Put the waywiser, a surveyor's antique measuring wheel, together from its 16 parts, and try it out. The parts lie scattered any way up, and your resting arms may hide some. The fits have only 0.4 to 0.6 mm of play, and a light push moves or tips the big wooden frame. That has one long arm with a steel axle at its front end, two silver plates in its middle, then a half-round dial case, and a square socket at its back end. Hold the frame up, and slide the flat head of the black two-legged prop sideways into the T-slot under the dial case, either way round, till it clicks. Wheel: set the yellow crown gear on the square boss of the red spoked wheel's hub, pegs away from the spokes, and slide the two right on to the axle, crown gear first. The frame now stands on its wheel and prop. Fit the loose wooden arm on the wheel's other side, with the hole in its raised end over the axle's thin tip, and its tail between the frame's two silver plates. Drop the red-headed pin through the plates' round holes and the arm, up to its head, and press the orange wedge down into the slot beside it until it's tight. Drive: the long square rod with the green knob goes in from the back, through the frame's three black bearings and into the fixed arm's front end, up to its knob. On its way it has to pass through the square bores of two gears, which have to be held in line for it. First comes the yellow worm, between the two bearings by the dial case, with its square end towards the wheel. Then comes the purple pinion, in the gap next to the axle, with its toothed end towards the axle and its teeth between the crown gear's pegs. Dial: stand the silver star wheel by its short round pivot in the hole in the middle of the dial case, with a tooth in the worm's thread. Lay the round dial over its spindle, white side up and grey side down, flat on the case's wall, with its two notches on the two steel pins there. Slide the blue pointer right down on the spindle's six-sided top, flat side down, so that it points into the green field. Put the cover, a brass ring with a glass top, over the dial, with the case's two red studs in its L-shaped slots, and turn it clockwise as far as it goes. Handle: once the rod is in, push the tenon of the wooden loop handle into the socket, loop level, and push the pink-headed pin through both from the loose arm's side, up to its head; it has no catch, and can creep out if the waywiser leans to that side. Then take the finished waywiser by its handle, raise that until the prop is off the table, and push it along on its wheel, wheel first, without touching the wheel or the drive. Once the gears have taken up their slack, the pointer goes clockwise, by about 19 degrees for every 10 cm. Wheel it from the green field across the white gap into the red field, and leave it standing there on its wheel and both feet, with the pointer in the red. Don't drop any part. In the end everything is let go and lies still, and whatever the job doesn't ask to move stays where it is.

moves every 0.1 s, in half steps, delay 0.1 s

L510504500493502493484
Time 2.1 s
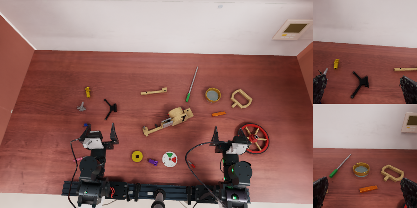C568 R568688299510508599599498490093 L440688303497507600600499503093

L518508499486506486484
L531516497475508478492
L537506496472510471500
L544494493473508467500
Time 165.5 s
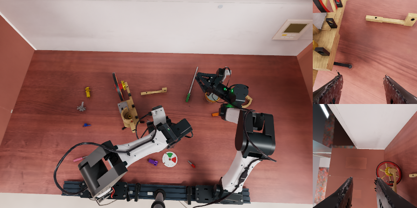C568 R541683358420493559494600503029 L496711317469570564594511533051

L554496578485516495500
L549494581485518495500
L547494583487520494500
L543492584489520492500
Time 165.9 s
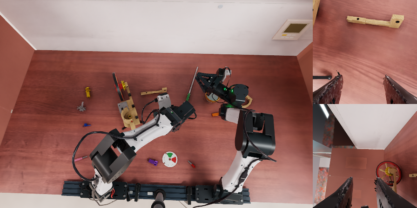C568 R541683358420493559494600503029 L502712330476578557596509528051

L537494585491522492500
L534494587493522493500
L532496588493522493500
L528496588497522491500
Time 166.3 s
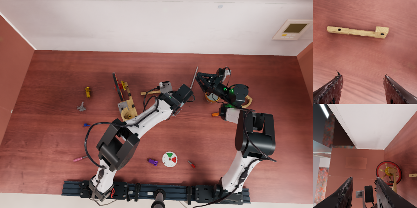C568 R541683358420493559494600503029 L506713341483583553597506522051

L525498581499522492500
L520496572503520494500
L522492562505518495500
L519498546507514497500
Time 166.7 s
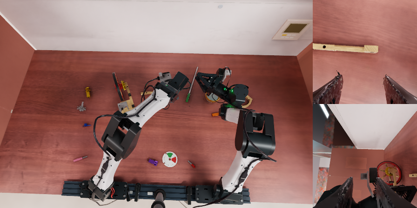C568 R541683358420493559494600503029 L507716353492587549599501515051

L515504535506510499500
L510506526506506501500
L508504526508504501500
L508500528510504500500
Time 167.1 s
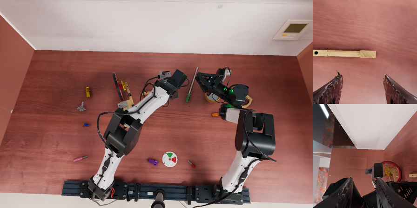C568 R541683358420493559494600503029 L507720354493588547599501512051

L508498528510504500500
L504502523508502501500
L503508521506502503500
L505502521508502503500
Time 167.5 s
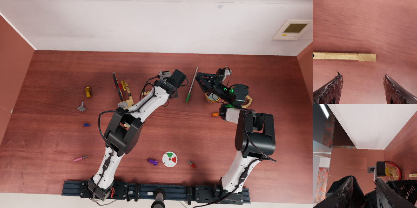C568 R541683358420493559494600503029 L507722355494588547599500513051

L507494521510502502500
L507486521510502502500
L507484521512502502500
L507484521510502502500
L507484521510502502500
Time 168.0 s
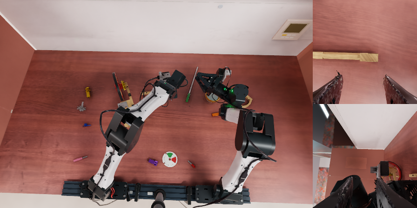C568 R541683358420493559494600503029 L507723356494588547599500513051

L505486519510502502500
L502490512508502503500
L499494508
L497496504
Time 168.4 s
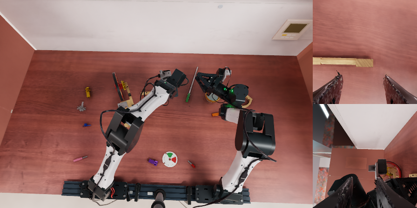C568 R541683358420493559494600503029 L508721358494587550599500511051

hold
hold
hold
hold
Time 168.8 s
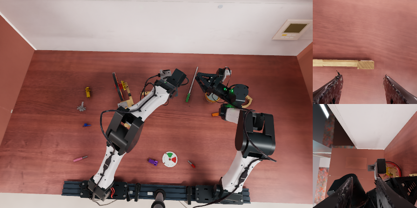C568 R541683358420493559494600503029 L508721358493586550599501511051

hold
L501514508
L501526516500500498500
L499528516
L494528513
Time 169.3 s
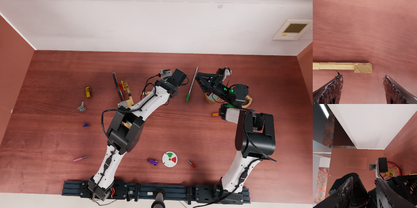C568 R541683358420493559494600503029 L508723360494586551599500511051

L495520515
L497514516
L500512512
L498512510
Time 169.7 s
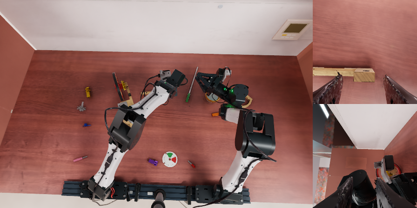C568 R541683358420493559494600503029 L508727361493586551599501512051

L500514510
L500514512
L498516512
L498512510
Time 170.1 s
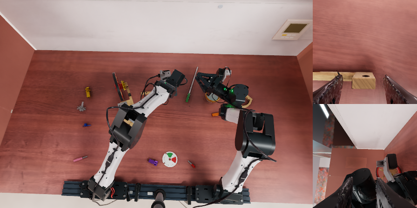C568 R541683358420493559494600503029 L508729363493586551599501512051

L499506506
L501500504
L503500505
L501500504
L502500502
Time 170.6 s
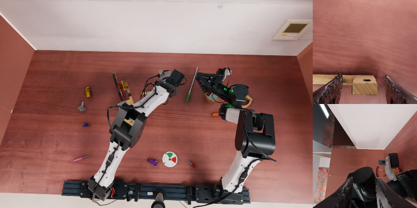C568 R541683358420493559494600503029 L507730363493586551599501512051

hold
hold
hold
L502502500500500498460
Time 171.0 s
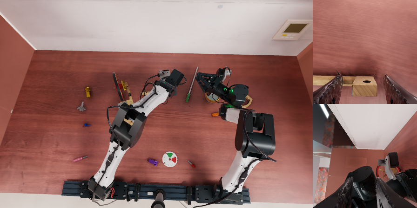C568 R541683358420493559494600503029 L507730364494586551599500511051

L500502500500498500460
L498502498500498500470
L498502498500498500477
L498502498500498500477
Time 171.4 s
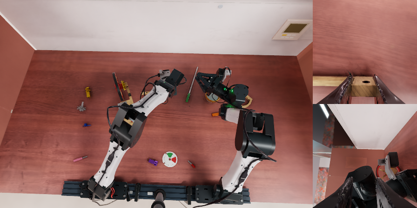C568 R541683358420493559494600503029 L508730364494586551599500511025

L498502498500498500477
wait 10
L498502498
L498502498
L498502498
L503486496
L505468495502502498490
L511442492
L518418491505500495490
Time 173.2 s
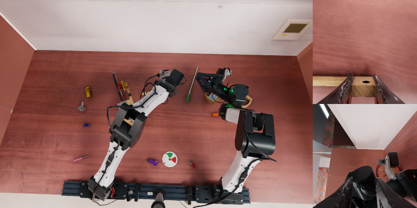C568 R541683358420493559494600503029 L507730364494586551599500512025

L517418468503492496490
L522422451503486496490
L532428438505480495490
L534438431508474491490
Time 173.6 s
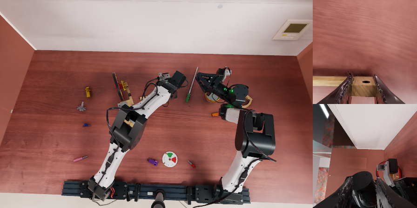C568 R541683358420493559494600503029 L507728356489589544598504517025

L527452425505470493490
L514460450505476493490
L508460451507474493490
L504458438507472495490
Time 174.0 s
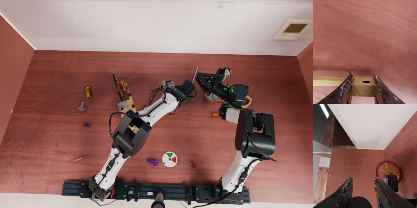C568 R541683358420493559494600503029 L512728343484590541596504529025

L502456425509468497490
L510454449511478496490
L509456447513476496490
L500458439512474498490
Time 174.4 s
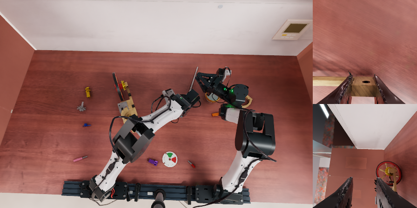C568 R541683358420493559494600503029 L513728332478590538591505541025

L492460426512468498490
L502458450513476496490
L500460449515474494490
L494462448517474495490
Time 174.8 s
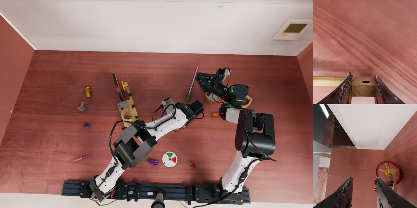C568 R541683358420493559494600503029 L512728321472589536585507552025

L487464445517474497490
L496462453517478497490
L498474473515484496490
L500484490513488496490
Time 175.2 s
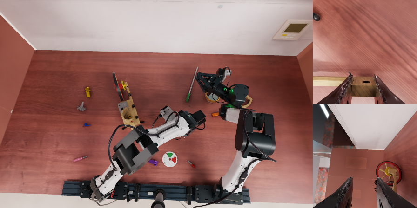C568 R541683358420493559494600503029 L510728312466587536578505563025

L500490498509494497490
L502486500509498497490
L506490503507500497490
L509492508
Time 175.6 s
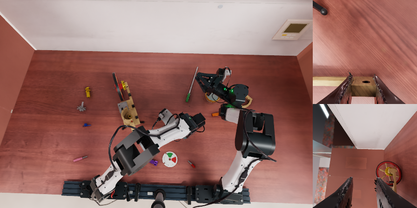C568 R541683358420493559494600503029 L509729311464586535575504566025

L511494510505504497490
L511500510503504496490
L509504510
L505504505
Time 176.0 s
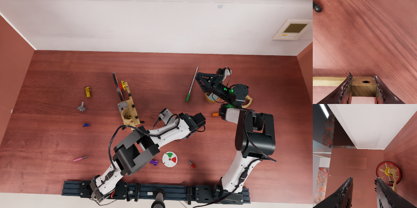C568 R541683358420493559494600503029 L511729313467587537575500566025

L504504503
L504502501
L504502503
hold
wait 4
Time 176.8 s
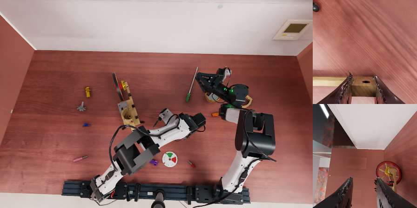C568 R541683358420493559494600503029 L511730313467587537576501565025

L504500503
hold
hold
hold
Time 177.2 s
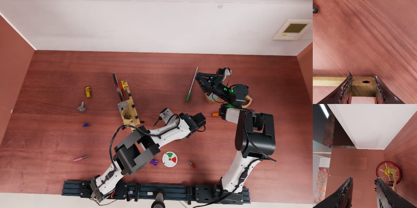C568 R541683358420493559494600503029 L511730313467586538576501565025

hold
hold
L500500498498498498520
L500500498498498498520
L502500498498500498517
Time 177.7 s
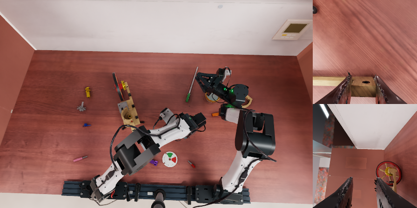C568 R541683358420493559494600503029 L511730313466586538576501565035

L502494500
L502494498
L502494498
L512480498503500494500
L521466495505500493500
L528442490506500491500
L533422485508500491500
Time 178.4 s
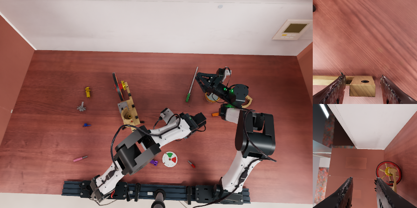C568 R541683358420493559494600503029 L512729313467587537577502564044

L527416482502500490500
L523414486498498488500
L509438497484494485500
L497462508470494485500
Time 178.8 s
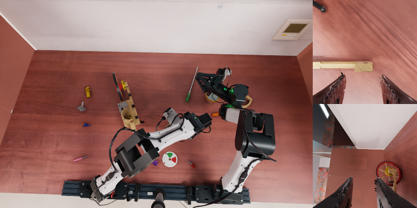C568 R541683358420493559494600503029 L515722309467588534577504563044

L490476513461494481508
L485484516455496478508
L490492511453500476500
L493498503452504474500
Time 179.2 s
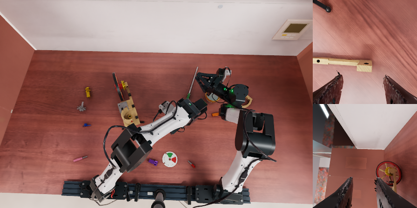C568 R541683358420493559494600503029 L513717312475596516574509566051

L496502499452504470500
L496500499453504466500
L496496501456504462500
L498494502458504459500
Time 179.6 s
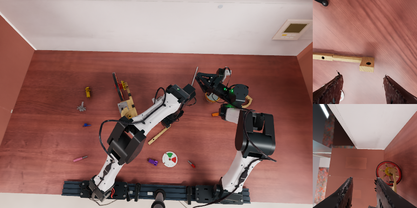C568 R541683358420493559494600503029 L510715315492599490575513565051

L498496502461502455500
L498496502463502453500
L498498500465500452500
L500502498468500450500
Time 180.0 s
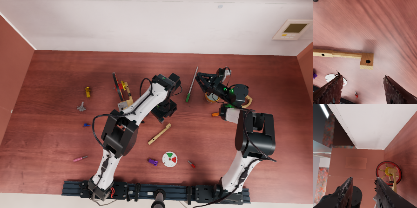C568 R541683358420493559494600503029 L508714317514595474576507564051

L506512489476502462500
L511522480482502475500
L512528476484502485500
L510526477487502492500
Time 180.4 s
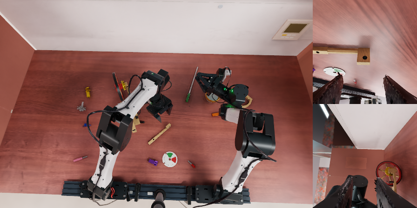C568 R541683358420493559494600503029 L508714318528590467576500565051

L508528479489500494500
L508530479491500494500
L504526478490500496500
L499518480490500498500
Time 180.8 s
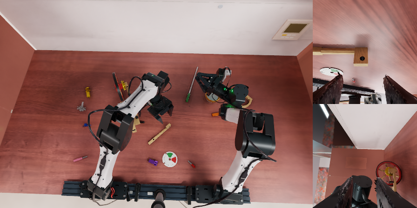C568 R541683358420493559494600503029 L509716317532588465576497565051

L499514484492500501500
L498514486494500501500
L498514486494500501500
L498514486494500501500
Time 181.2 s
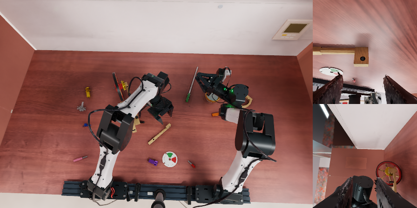C568 R541683358420493559494600503029 L509717317533588465576498565051

L498510489494500501500
L499506494
L499504496
L501502496
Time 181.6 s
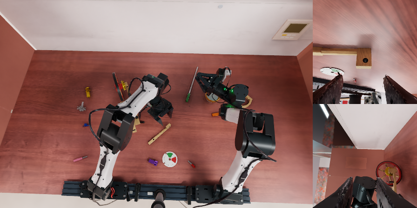C568 R541683358420493559494600503029 L509718316533587463576499565051

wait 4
L510510491
L519518483502498500500
L519516483
L513512484
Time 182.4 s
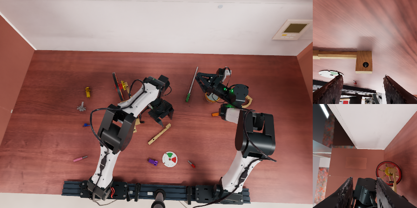C568 R541683358420493559494600503029 L511722313532587462577500564051

L507510495
L504512499
L504504499
L504504499
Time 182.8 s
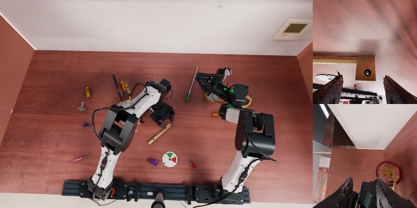C568 R541683358420493559494600503029 L511724312532587463576499565051

L507506497
L507510497
L507512497
L505510497
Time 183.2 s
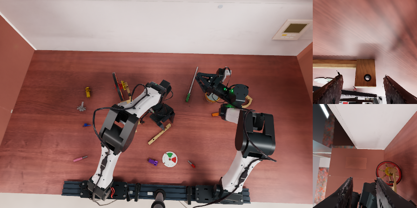C568 R541683358420493559494600503029 L512726312533587463576499565051

L505506497
L503504496
L504502499
hold
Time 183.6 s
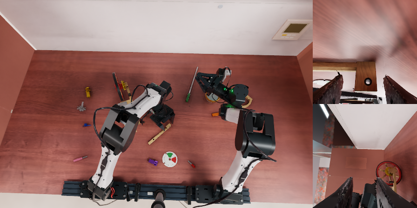C568 R541683358420493559494600503029 L512727311533587463576499565051

hold
hold
hold
hold
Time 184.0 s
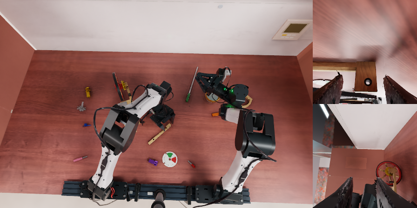C568 R541683358420493559494600503029 L512727311533587463576499565051

hold
hold
L500500502500500500460
L500500502500500500460
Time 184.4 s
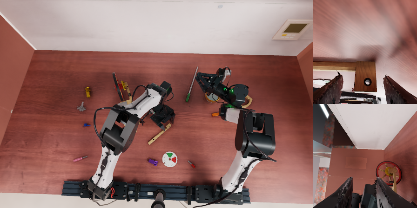C568 R541683358420493559494600503029 L512727311533587463575500566031

L500498502500500500470
L500498502500500500477
L500498502500500500477
L500498502500500500477
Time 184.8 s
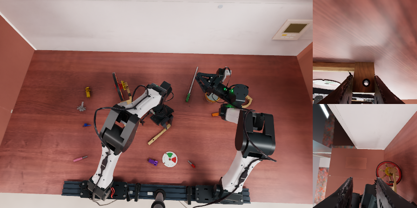C568 R541683358420493559494600503029 L512728311533587463575500566025

hold
L501498504
L501498504
L503498505
L501498504
L501498504
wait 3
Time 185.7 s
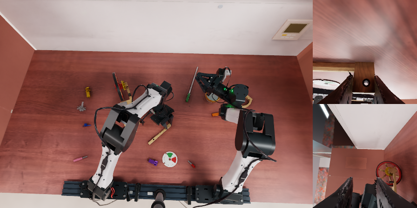C568 R541683358420493559494600503029 L512728312533587463575499566025

hold
R480490497505500493516 L503482507505500497490
R461480491510502487516 L506466513507500495490
R443478478514502476508 L506440513507500495490
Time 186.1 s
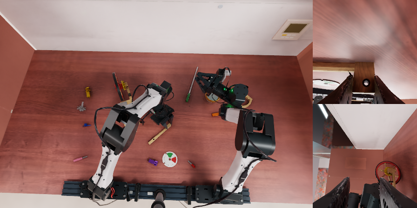C568 R541685358420496560495600500044 L513727312533587464575499566025

R425468465522500465500 L502418511507498495490
R424470455527500458500 L484406513507492495490
R433480452532500455500 L467398517505486495490
R453486466528500464500 L468406521507486493490
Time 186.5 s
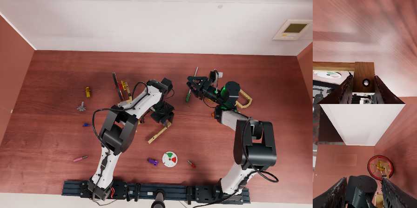C568 R529685352418507557509600500044 L512721312532587462575501567025

R459492469526500466500 L458412523507480493490
R459498465522500465500 L445418513503474494490
R451498455520498463500 L434418507499470494490
R448494457522496463500 L429416502497468493490
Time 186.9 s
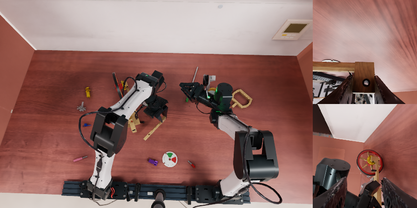C568 R522688345420518556526596505044 L504710317537587467567499574025

R452494460522498463500 L428420492497468493490
R454498462520498463500 L431424489497470493490
R468496472517500472500 L452440486497478495490
R470494475519500473500 L452442484497476495490
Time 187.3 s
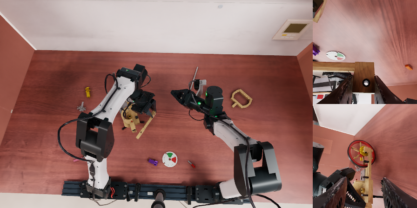C568 R512689338422530555544589513044 L492699320544586474552499585025

R466500470515500470500 L445442479495474495490
R458504461513500468500 L433430477495468493490
R470496473514500476500 L448440481499476494490
R471490477514502474500 L448448485501478494490
